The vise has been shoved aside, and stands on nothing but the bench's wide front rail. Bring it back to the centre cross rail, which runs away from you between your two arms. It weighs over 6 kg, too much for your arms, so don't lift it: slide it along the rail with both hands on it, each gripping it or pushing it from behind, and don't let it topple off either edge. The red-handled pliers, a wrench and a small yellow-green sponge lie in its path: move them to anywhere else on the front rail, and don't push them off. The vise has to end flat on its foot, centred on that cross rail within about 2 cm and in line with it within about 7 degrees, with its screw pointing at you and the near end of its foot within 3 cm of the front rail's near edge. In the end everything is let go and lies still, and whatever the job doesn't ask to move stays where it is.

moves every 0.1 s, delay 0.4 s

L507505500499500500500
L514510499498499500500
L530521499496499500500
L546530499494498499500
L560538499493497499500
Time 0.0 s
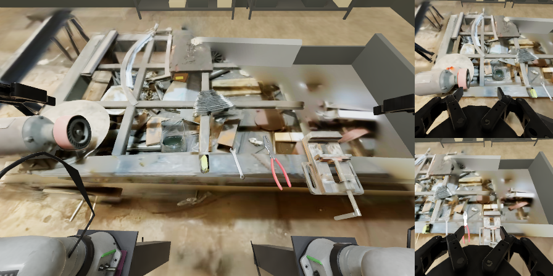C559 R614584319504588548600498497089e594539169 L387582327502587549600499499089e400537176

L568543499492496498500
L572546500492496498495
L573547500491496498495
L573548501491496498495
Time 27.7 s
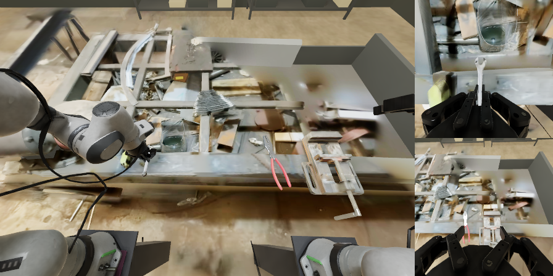C559 R614584319504588548600498497089e594539169 L425678327500600499600500499012e399517270

L502501500
L502501500
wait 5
L501501501500500499524
L501501501500500499524
L501501501500500499524
L501501501500500499515
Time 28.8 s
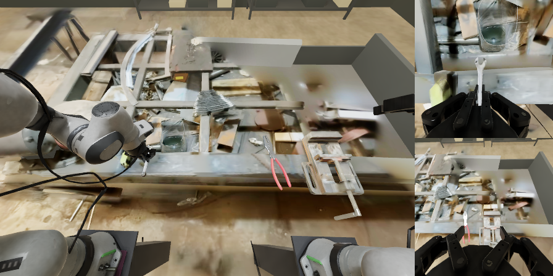C559 R614584319504588548600498497089e594539169 L425678327500600500600500498012e400517270

L501492501500500499506
L501484501
L515475501
L526467501501501501500
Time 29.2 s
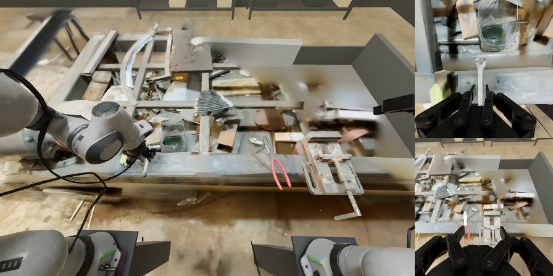C559 R614584319504588548600498497089e594539169 L425678327500600500600500498037e400516269

L547471502501500502500
L562477503
L574485503500499502500
L579491503500498501500
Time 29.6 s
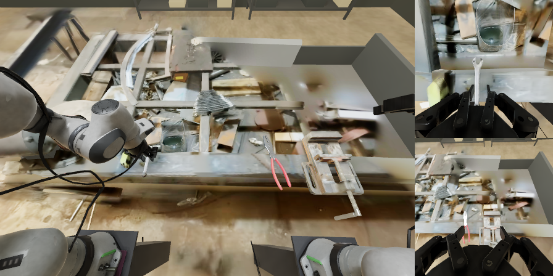C559 R614584319504588548600498497089e594539169 L430674327502600499600498501036e402515266

L581495505499497501505
L582499506499497500505
L582501507498497500505
L582503508498496500500
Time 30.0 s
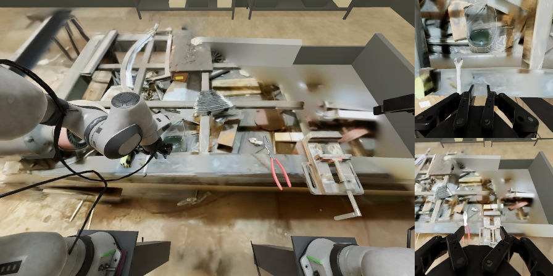C559 R614584319504588548600498497089e594539169 L451667327500600501600500501036e407515263

L582504510498496500500
L581504512498496500500
L581505513498497501500
L581506514499497501500
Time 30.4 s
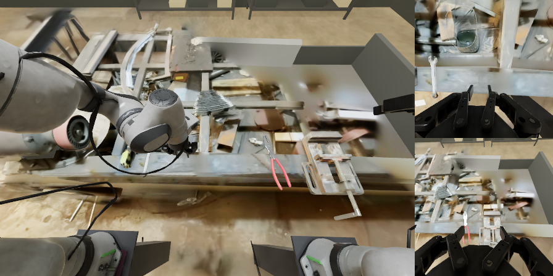C559 R614584319504588548600498497089e594539169 L476664326501600501600499503043e412518269

L581506515499497501505
L582507515500496502505
L581508516500496502505
L582508517500496502500
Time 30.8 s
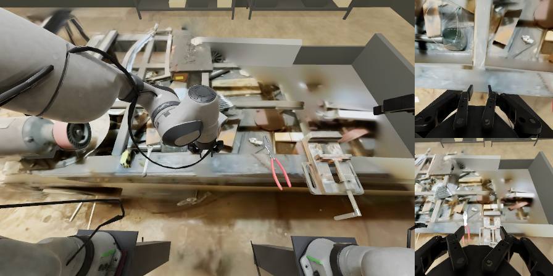C559 R614584319504588548600498497089e594539169 L501662326502600500600498506043e420524277

L583509518500497502500
L583509520501497502500
L583510521501496502500
L584510521501496502500
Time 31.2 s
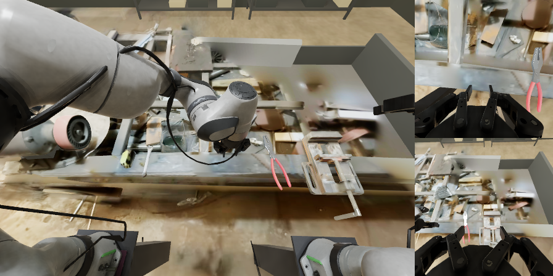C559 R614584319504588548600498497089e594539169 L526660325502600499600498509049e432533282

L579511521501496502500
L574512521502496502500
L558514521502497502505
L545514521502497501505
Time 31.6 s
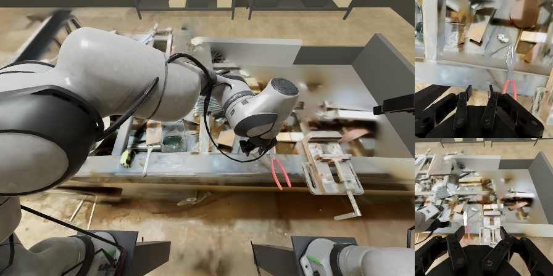C559 R614584319504588548600498497089e594539169 L550659326502600498599499512049e446547284

L527514522502497501500
L513513521
L504512520
L500510518
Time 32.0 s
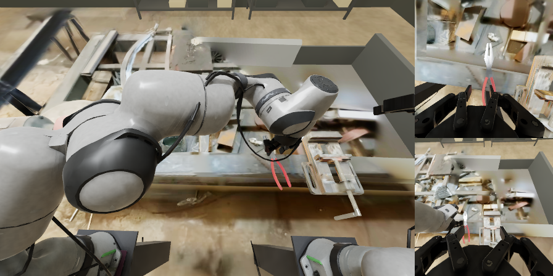C559 R614584319504588548600498497089e594539169 L569658326501600498599500514055e459563282

L498508516
L497508513503501501500
L498507511502502501500
L498505508
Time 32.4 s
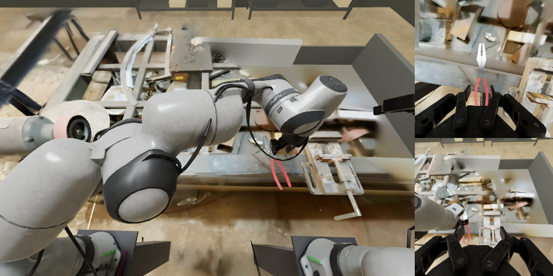C559 R614584319504588548600498497089e594539169 L573660328501600497599499516055e464573281

L499502505
L500500502
hold
L499498499
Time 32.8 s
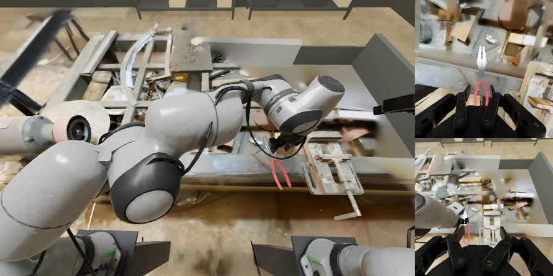C559 R614584319504588548600498497089e594539169 L572662330500600499599500516055e465576281

hold
hold
hold
hold
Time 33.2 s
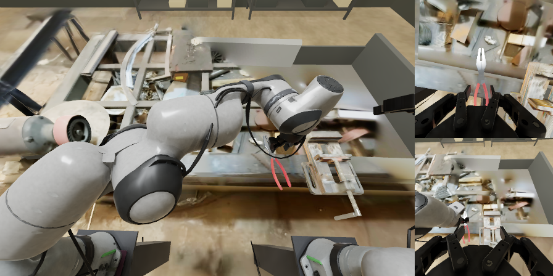C559 R614584319504588548600498497089e594539169 L573662331500600499599500515055e465577281

hold
hold
hold
hold
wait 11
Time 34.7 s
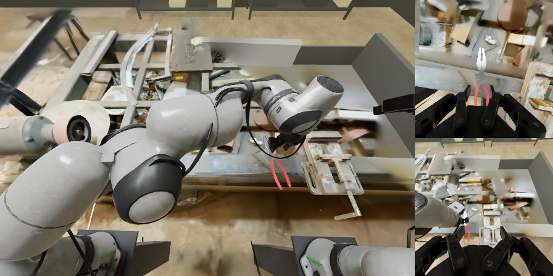C559 R614584319504588548600498497089e594539169 L572662331500600499599500515055e465576281

hold
L501507501
L501513501
L501526502
